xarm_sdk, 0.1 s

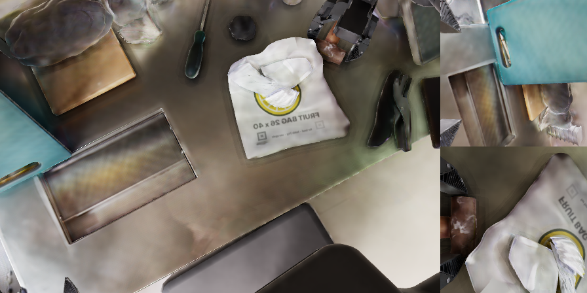R 426 -374 12, -19 25 -95, 81 59 0, 78. L 262 327 169, 77 -23 -60, -29 -96 0, 108. Camera 202 11 944, 15 -8 -99, -46 -89 0
right.set_servo_cartesian([425.6, -374.0, 12.1, -179.8, -18.1, 126.2])
right.set_gripper_position(616)
left.set_servo_cartesian([262.1, 327.1, 169.0, 179.9, -53.2, -16.6])
left.set_gripper_position(850)

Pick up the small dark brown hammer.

right.set_servo_cartesian([430.9, -382.7, 22.4, -180.4, -10.7, 128.3])
right.set_gripper_position(293)
